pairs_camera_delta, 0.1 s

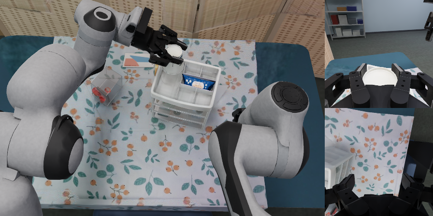R 209 97 857, -7 36 93, 9 93 -36, 85. L 57 -173 958, 92 35 18, -25 87 -42, 47. Camera 1142, 1 -42 -91

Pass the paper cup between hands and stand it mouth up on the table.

R: position x=-7 y=-15 z=-5 rotation rx=+2.5 ry=-4.2 rz=-4.1 | L: position x=+0 y=+16 z=-15 rotation rx=-5.1 ry=-1.7 rz=-0.4 grip=-1
